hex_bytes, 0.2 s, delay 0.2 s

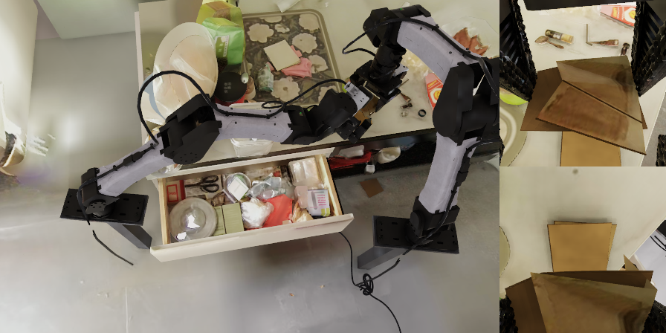R 336 812 569, -3 99 -13, 66 -8 -75, 73. L 297 815 538, 68 44 58, 64 2 -76, 94. Camera 1340, 2 91 41, 100 -2 0

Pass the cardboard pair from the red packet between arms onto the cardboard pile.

7D27FC8038008058094B4800800800800800800000
